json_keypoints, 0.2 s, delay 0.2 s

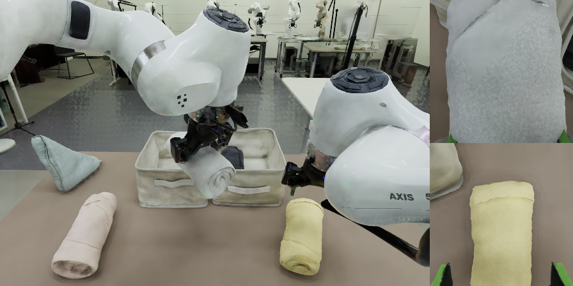R 364 -257 151, 38 -12 -92, -31 -95 -1, 86. L 406 16 220, 37 17 -91, 51 -86 5, 69. Camera -111 -30 556, 87 1 -49, 2 -100 1
{"right": {"points": [317.8, -243.3, 260.6, 380.5, -206.8, 151.1, 347.4, -308.0, 150.3]}, "left": {"points": [361.7, -4.9, 329.7, 429.0, -22.6, 222.3, 383.2, 53.7, 217.9]}}

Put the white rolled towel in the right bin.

{"right": {"points": [315.2, -245.1, 231.2, 378.5, -209.2, 121.8, 345.2, -310.7, 121.4]}, "left": {"points": [410.2, -43.0, 335.4, 468.8, -54.1, 228.4, 449.1, -9.5, 224.2]}}
